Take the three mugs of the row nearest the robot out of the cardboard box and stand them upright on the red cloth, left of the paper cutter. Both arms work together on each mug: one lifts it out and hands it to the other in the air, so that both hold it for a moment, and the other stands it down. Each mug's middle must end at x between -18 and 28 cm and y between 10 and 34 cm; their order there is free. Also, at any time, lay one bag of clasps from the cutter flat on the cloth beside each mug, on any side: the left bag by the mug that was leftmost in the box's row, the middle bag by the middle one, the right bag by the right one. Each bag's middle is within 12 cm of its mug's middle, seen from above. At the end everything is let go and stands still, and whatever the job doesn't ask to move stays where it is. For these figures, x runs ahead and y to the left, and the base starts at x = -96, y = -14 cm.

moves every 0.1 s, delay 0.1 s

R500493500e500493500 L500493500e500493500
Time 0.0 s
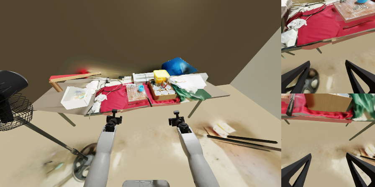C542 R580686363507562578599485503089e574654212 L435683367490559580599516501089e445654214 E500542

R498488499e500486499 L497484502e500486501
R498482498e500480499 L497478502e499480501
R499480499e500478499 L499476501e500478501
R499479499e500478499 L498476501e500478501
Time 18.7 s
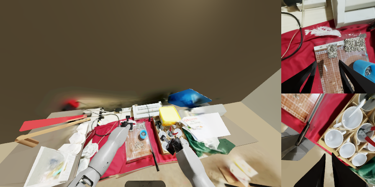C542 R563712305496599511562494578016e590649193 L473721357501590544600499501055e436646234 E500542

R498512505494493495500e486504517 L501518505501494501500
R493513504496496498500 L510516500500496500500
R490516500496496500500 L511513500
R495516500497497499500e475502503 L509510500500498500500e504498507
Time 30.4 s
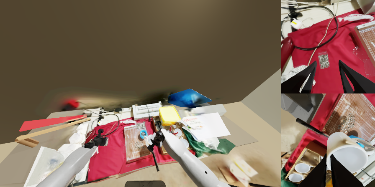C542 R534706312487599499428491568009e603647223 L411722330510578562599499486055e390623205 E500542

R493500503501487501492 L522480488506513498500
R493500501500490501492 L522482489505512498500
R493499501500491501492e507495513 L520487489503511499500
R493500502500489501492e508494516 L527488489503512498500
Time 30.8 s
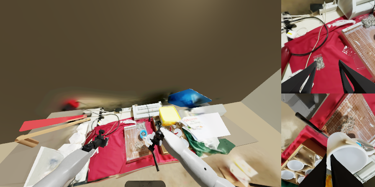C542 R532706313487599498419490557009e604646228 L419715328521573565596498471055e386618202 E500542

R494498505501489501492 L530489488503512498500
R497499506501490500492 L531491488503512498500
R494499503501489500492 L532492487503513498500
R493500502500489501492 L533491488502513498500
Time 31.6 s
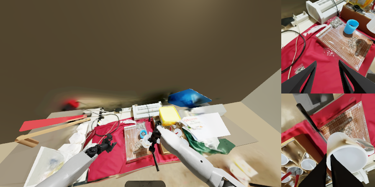C542 R527707315486599496405488528009e606644236 L445709319548566558579497438055e383615202 E500542

R492499503501489501492e504493516 L537490489503513497500
R494498504500489501492 L535491489503512497500
R495498505500490501492 L535488493504512497500
R494500504501489501492 L536488493503513497500
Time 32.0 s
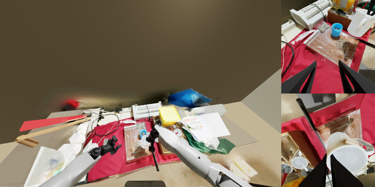C542 R523706316486599494402486513009e607642242 L459706313560562551566496425055e384616202 E500542

R492500502501489501492e507490519 L536489492503512497500
R496500501500494500492e510489518 L536488493504512497500
R500497503 L537489492503513497500
R504497506 L536489492503513497500
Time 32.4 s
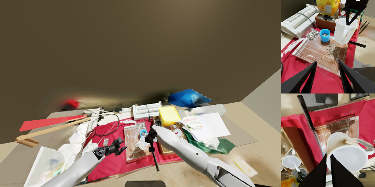C542 R520707316485599493401485502009e608640247 L473704308571558540551497414055e386619205 E500542

R503499502 L536493498503510497500
Re508492509 L537498501503508498500
R499500498e509491511 L539501501502508498500
R500497502 L527500501501505498500
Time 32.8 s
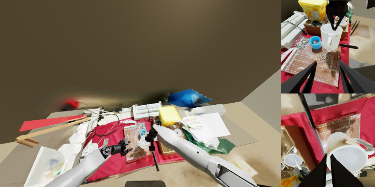C542 R520707315485599493401485502009e610638248 L488703306578554532539499408055e390623208 E500542

R504497504 L519503507e516513504
L515507507e517513503
R499501497e507492509 L515508507
R498500498e507491510 L515505506
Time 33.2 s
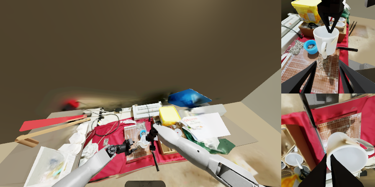C542 R522707316486599493401486503009e611637250 L495705309579553532538499407055e396628210 E500542

R500497503 L511504505
R502497504 L508505504
L507503503
R499501496 L507503503500501500500
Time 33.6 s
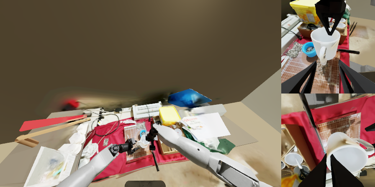C542 R522707317486599494401486503009e612636252 L498707310579552532538499407055e399631212 E500542

R499500497e505493508 L507503503
R499498500e506492509 L507503504
R501496504 L505501502
R501498503 L503499501
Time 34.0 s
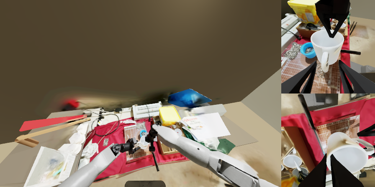C542 R521706317485599494401485503009e613635253 L501708311579552531537499407055e401632213 E500542

R500500498
R500501497
R499500498
hold
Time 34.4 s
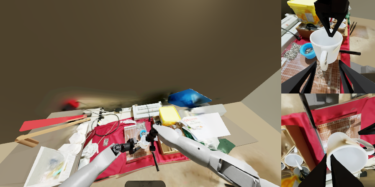C542 R522707316486599493401486503009e614634254 L501708311579552531537499407055e401633213 E500542

hold
hold
hold
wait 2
L500498503500501499460
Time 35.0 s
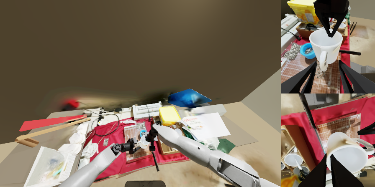C542 R522707317486599493401486503009e614634254 L501708311579552531537499407055e401633214 E500542

L501497506500502499460
L500497508500502499460
L502496504500502499479
L503497500500501499487
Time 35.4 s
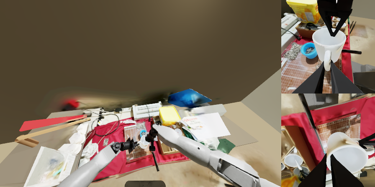C542 R522707317485599493401486504009e614634254 L500709313580553529535499406013e402633215 E500542

L503497499500500499487
L503497499500500499487
L503497499
L502498499
L502498499
L502498499
L502498499
L502498499
L501497500
L501497500
L501498500
L501498500
L501498500
L501498499
L501498499
L501498500
L501498500
L501498500
L501498500
L501498500
L501498500
L501498500
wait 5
R500499500500500500514
R500499500500500500509
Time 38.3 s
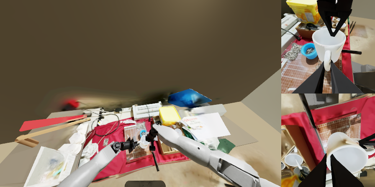C542 R522707317486599494401486503009e614634254 L500709313580553529535499406013e402633215 E500542

R500499500500500500507
L497499501
L497499501
L498499501
R503491501 L498500501
R504482501 L498500501
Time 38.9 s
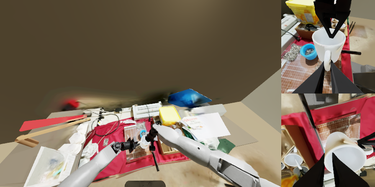C542 R522705316486599493401486503018e615633254 L501708312581552528534499406013e402633215 E500542

R506472502 L492501502500498500490
R508467504 L485502503500496500490
R521478503501505499500 L473503505501493500490
R533491501501508497500 L461504508501490500490
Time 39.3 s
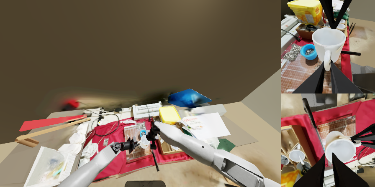C542 R522694317482598494402483505017e619631254 L498708313580551532538498407013e401632214 E500542

R535500498500507496500e524489492 L464503508501491500490
R535507494499507496500e523490489 L464505506501491500490
R535508494499508497500 L463503507502490499490
R535508494500509497500 L459502509502489499490
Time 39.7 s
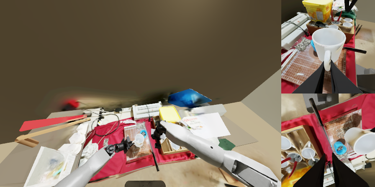C542 R535695318486599496402487515017e626628251 L485709316576548543550499413013e397630209 E500542

R525506495500505497500 L471504505501494501490
R526506495499505497500 L470505505501493501490
R529505496500507497500 L466502508501491499490
R535506496500509497500 L459500511502489498490
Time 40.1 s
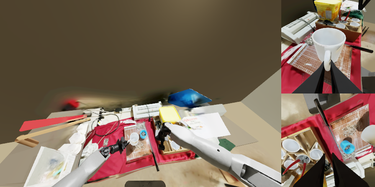C542 R545697316488599498404489525017e632626247 L473710318571546553560499420013e395627205 E500542

R528507495499505497500 L470503506501493501490
R527507495499505497500 L470504505501493501490e499497491
R528506496500507497500 L466502507501492499490e500498490
R534507495500509497500 L459502510502489498490
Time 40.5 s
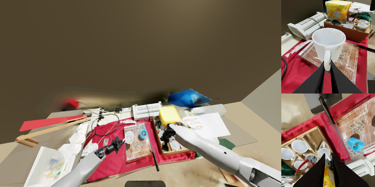C542 R553699316490599499406491532017e637624243 L462711320567545560567499426013e394626202 E500542

R528506495499506497500 L472504504501493500490
R527506495499506497500 L472502504501493500490
R529506496500507498500 L467501507502491500490
R534507494500508497500 L457501511502489500490
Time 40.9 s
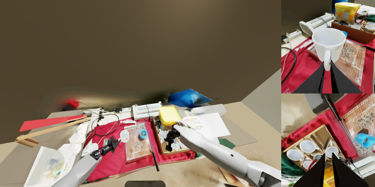C542 R562701315491600500409492541017e641621240 L452712322561543567574499433013e394626200 E500542

R528506493499505496500 L469502507501493500490
R526505494499506497500 L472504505501493500490
R528505496499507498500 L467505507502491499490
R535507494499509497500 L458507509502489499490
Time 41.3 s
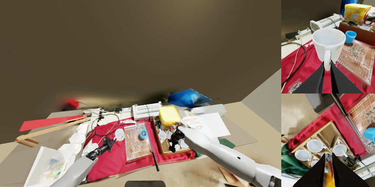C542 R572703314493600500413494549017e645619236 L440713324554541574581499442013e394626198 E500542

R528506495499506497500 L470505506501493500490
R526507495499505497500 L476511506501494500490
R529508495500507497500 L475517507502493500490
R534509494500509497500 L469523509502491500490
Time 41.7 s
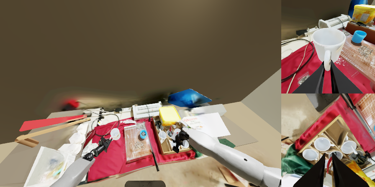C542 R581706313495600501418496557017e649616233 L430719325547539579586499449013e397628199 E500542

R536516493499508497500 L473527509501493500490
R531521494499506497500 L482529510502495500490
R525522494499505497500 L488528511502497500490e526519519
R515515495499503498500 L494518508
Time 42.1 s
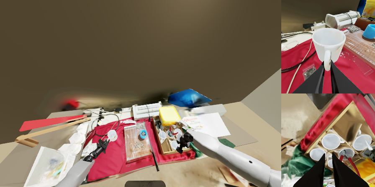C542 R594714311499600501424499565017e651615230 L423733326541539583590498456013e404634203 E500542

R509514496 L497515506
R505515498 L496513506
R504515497 L493513507
R503513496499501499500 L495510506
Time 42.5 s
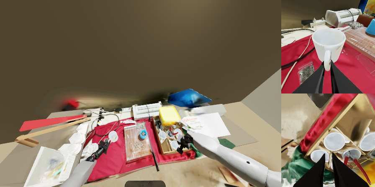C542 R595719312499600501425498566017e649616230 L422739327541538583590499456013e410638208 E500542

R503510497 L497508505
R503509498 L497506505
R504508497 L497505505
R504507497 L496504505
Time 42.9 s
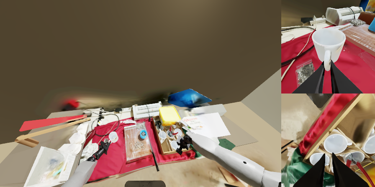C542 R595722312499600501425498566017e648618230 L423743327541538583590498456013e413640211 E500542

R503507497 L496504505
R503507497 L496504504
R503504497 L497502504
R503502497 L497500504
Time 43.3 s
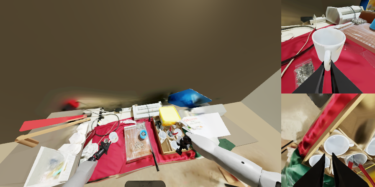C542 R595724312499600501425498566017e647618230 L423744327541537583590499456013e415641213 E500542

R503501497 L497499503
R503500498 L496499502
R503500497 L496499502
R503500497 L496499502
R503500498 L497499501
R502500498 L498500500
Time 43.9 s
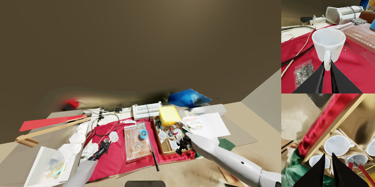C542 R595724311499600501425498566017e647619230 L423744328541537583590499456013e415641213 E500542

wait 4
L499499500500499500537
L499499500500499500537
L500500499499500500530
L501501497499500500510
